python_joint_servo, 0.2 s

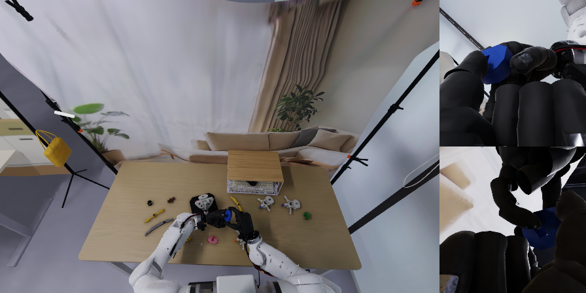R joints -87 -52 38 -97 -41 -9 -61, 383 -25 247, 24 97 10, -78 25 -57, 53, tips -13 -111 213, 2 -175 207, -20 -127 106, -7 -125 94, 13 -116 90. L joints 67 -62 -44 -72 -64 16 -55, 377 -14 255, -13 -51 85, 9 -86 -51, 19, tips -13 138 205, 4 160 197, -19 130 105, -5 128 94, 12 123 87. Camera -52 61 1270, 67 -4 -74, -5 -100 1
right.servo_j([-1.514, -0.916, 0.658, -1.696, -0.715, -0.161, -1.072])
right.gripper.move(0.053)
right.move_thumb(-0.013, -0.111, 0.213)
right.move_index(0.002, -0.175, 0.207)
right.move_middle(-0.020, -0.127, 0.106)
right.move_ring(-0.007, -0.125, 0.094)
right.move_little(0.013, -0.116, 0.090)
left.servo_j([1.175, -1.075, -0.772, -1.262, -1.115, 0.277, -0.967])
left.gripper.move(0.019)
left.move_thumb(-0.013, 0.138, 0.205)
left.move_index(0.004, 0.160, 0.197)
left.move_middle(-0.019, 0.130, 0.105)
left.move_ring(-0.005, 0.128, 0.094)
left.move_little(0.012, 0.123, 0.087)

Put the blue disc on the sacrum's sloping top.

right.servo_j([-1.518, -0.915, 0.659, -1.698, -0.718, -0.161, -1.072])
right.gripper.move(0.062)
right.move_thumb(-0.017, -0.108, 0.213)
right.move_index(-0.001, -0.181, 0.209)
left.servo_j([1.174, -1.075, -0.776, -1.261, -1.116, 0.278, -0.966])
left.gripper.move(0.007)
